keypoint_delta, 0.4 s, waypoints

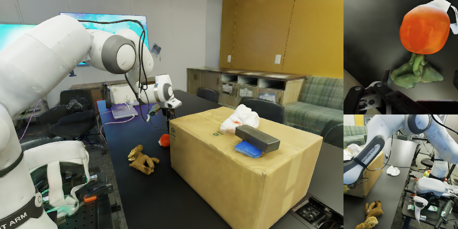R -13 454 932, 14 99 0, 5 -1 100, 89. Camera 560, -1 35 94, 100 4 0

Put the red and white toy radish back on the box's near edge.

R505569499500500518500501479
